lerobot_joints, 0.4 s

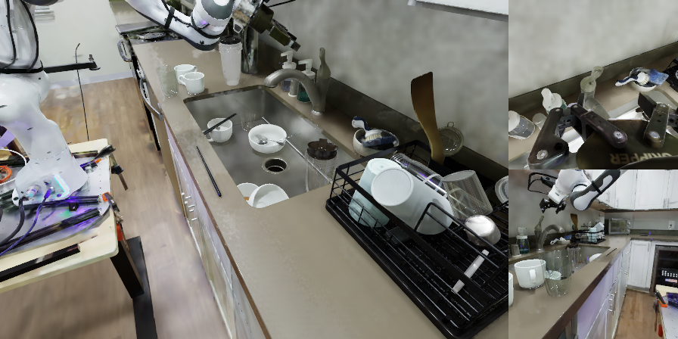R joints -13 19 1 -95 -53 167 -120, 815 -158 261, 77 -35 -54, -42 -91 0, 87. Camera 298 -952 499, 33 71 -62, 91 -42 0
{"j1.pos": -13.2, "j2.pos": 19.1, "j3.pos": 1.0, "j4.pos": -95.1, "j5.pos": -52.7, "j6.pos": 167.0, "j7.pos": -120.3, "grip.pos": 99}

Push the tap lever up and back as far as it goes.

{"done": true}
